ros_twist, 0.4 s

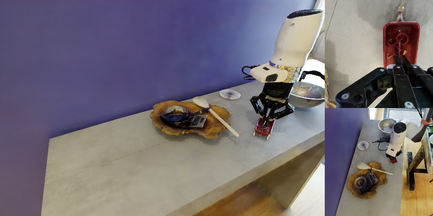R 385 204 57, 0 1 -100, -93 -38 0, 5. Camera 136 757 436, 74 -41 -54, -50 -87 -2

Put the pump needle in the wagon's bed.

twist: {linear: {x: 0.000, y: 0.000, z: 0.000}, angular: {x: 0.00, y: 0.00, z: 0.00}}
gripper: {position: 0.000}
